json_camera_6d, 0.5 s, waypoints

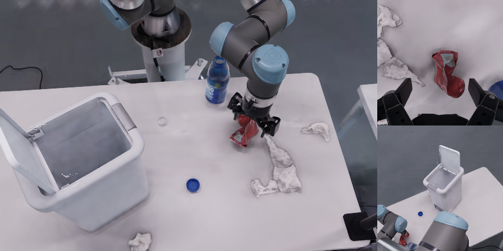R 177 3 994, 0 48 88, -79 -53 29, 88. Camera 978, 0 -48 -88
{"arm": {"position": [0.177, 0.003, 0.994], "rotation": [-0.610, 0.696, -0.380, -0.793, -0.535, 0.293], "gripper": 0.088}}

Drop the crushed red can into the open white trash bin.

{"arm": {"position": [0.172, 0.032, 1.061], "rotation": [-0.623, 0.689, -0.370, -0.782, -0.544, 0.305], "gripper": 0.088}}
